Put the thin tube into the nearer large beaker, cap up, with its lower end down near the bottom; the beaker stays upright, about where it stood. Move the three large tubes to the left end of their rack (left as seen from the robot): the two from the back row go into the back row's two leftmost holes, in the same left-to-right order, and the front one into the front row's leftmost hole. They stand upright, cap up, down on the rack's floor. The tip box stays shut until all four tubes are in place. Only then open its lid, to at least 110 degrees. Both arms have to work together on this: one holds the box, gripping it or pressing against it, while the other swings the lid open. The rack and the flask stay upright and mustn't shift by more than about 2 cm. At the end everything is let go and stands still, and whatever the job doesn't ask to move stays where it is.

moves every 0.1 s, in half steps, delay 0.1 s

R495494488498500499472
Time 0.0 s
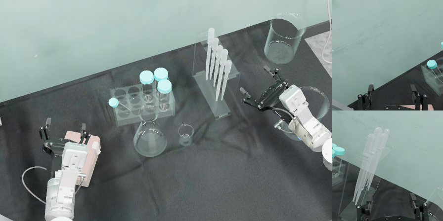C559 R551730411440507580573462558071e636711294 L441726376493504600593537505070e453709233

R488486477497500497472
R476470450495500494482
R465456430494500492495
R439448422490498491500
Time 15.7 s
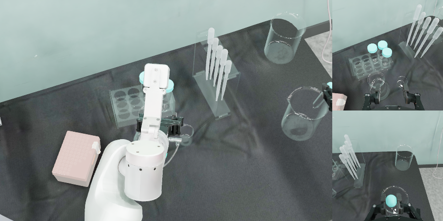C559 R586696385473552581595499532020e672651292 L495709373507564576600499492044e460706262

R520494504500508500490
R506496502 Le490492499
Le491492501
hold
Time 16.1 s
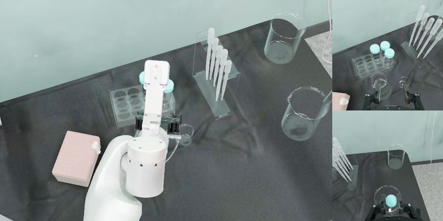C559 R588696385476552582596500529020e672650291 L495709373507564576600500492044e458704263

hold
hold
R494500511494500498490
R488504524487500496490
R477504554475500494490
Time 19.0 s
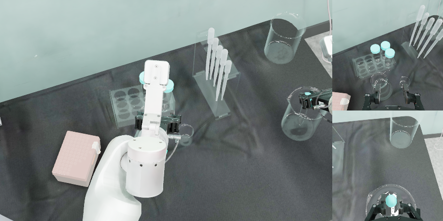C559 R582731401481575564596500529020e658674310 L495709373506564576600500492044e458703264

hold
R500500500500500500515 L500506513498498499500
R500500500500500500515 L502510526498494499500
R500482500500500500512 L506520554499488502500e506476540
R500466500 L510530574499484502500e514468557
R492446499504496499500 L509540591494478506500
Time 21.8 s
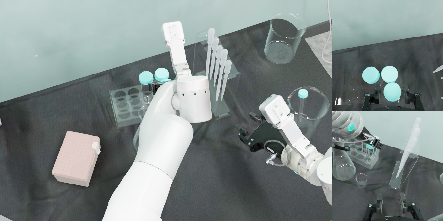C559 R542722377450546573575481564034e653682311 L497731408479573565597507524044e480686293

L503504499e495490503
L497496501501500503460
L499498502501500503460
L502500501499500502468
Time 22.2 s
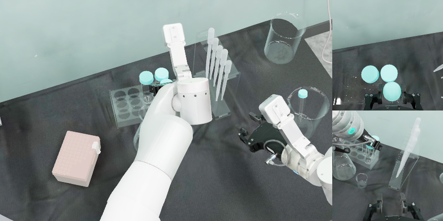C559 R542722377450546573575481564034e653682311 L498732408479573565597507524034e479686293

L502498501500500500468
L502498501500500500468
L501490503
L501480503
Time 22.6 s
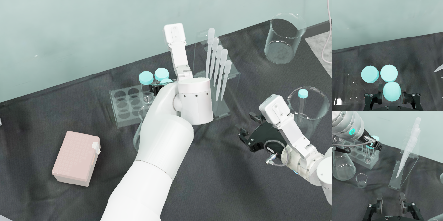C559 R542722377450546573575481564034e653682311 L498732408478573565597508524034e479685294

L505462506
L506448506
L508438507
L508436507
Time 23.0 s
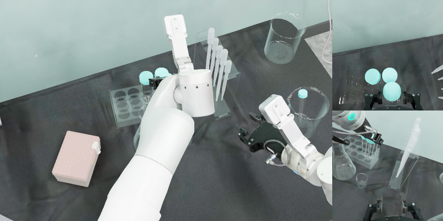C559 R542722377450546573575481564034e653682311 L498725408478573565597508524034e479683295

L503434503e486468510
L500434500501502498490e479466506
L472454489503520499490
L459478479503536497490
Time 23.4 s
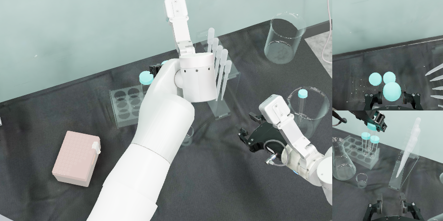C559 R542722377450546573575481564034e653682311 L499711407485573567598506516034e472677294

L418496468501548496490
L405498462500560494490
L384496468501560496490e381416431
L383498471502564494490e412406445
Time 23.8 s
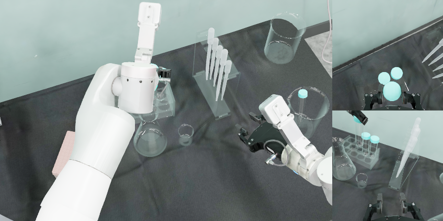C559 R542722377450546573575481564034e653682311 L488711403508572569599502486034e455673286

L394500477501554496490e444424464
L405502476500544500490e467442479
L432502483499526502490e483466488
L464500495
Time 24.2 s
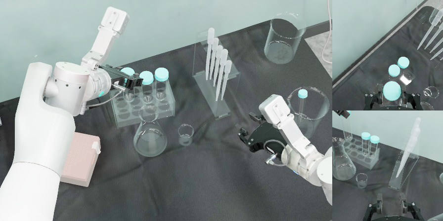C559 R542722377450546573575481564034e653682311 L474711400531570564590500457034e446662280

hold
hold
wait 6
L498518499499500497490
L499536497498500493490
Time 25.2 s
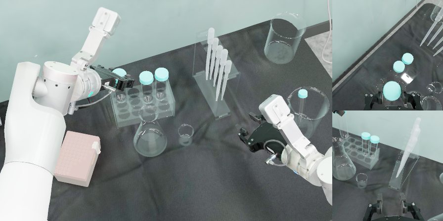C559 R542722377450546573575481564034e653682311 L472712400532570564589500455034e446662280

L497556497497498495490
L499564497
L500562494503500499490
L498560487506500500490
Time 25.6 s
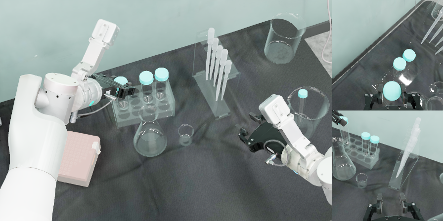C559 R542722377450546573575481564034e653682311 L472721400534569564590498456034e446665280

L495552488
L498542493
L496528499
L498524499
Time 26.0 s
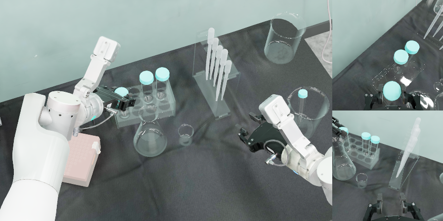C559 R542722377450546573575481564034e653682311 L471730399534568566590499455034e446670278

L498514499
L499508497
L498504499
L498504499
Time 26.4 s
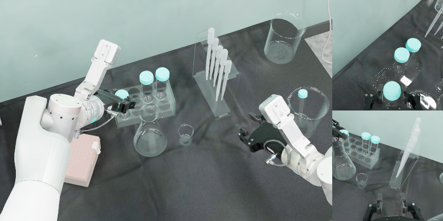C559 R542722377450546573575481564034e653682311 L471731399534568566590499456034e447671279

L498504499
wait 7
L501500498500500500514
L501500498500500500512
L498500499500500500509
hold
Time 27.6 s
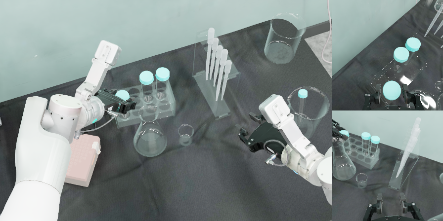C559 R542722377450546573575481564034e653682311 L471732399534568565589498455044e447671279

hold
hold
hold
L500484500
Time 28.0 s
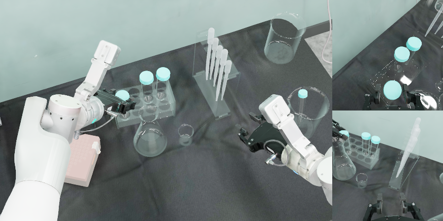C559 R542722377450546573575481564034e653682311 L471732399534568565590498456044e447671279

L500470500
L514456515505500497500
L526452529510500495500
L553470550520500490500
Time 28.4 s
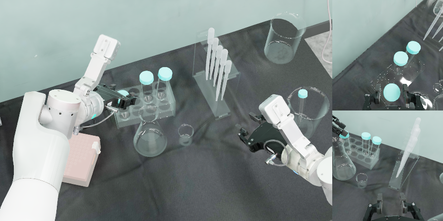C559 R542722377450546573575481564034e653682311 L473726401535566567589498455044e448670280

L569488568527500488500
L558506548518502489500
L539506529511500493500
L514500515506498495500
